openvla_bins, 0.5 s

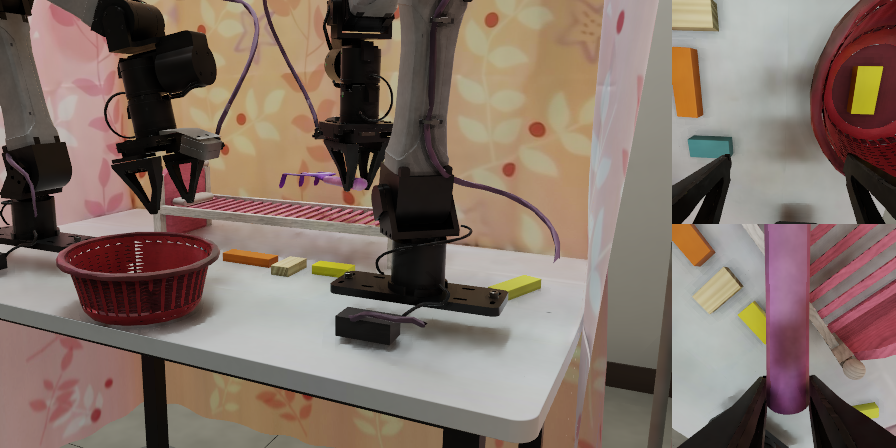R 31 -63 946, -2 97 24, 87 -10 48, 27. L -232 -36 894, 18 97 15, -38 21 -90, 76. Camera 269, 1 -98 -20

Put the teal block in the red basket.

147 135 179 133 59 116 0 129 136 182 127 129 128 220
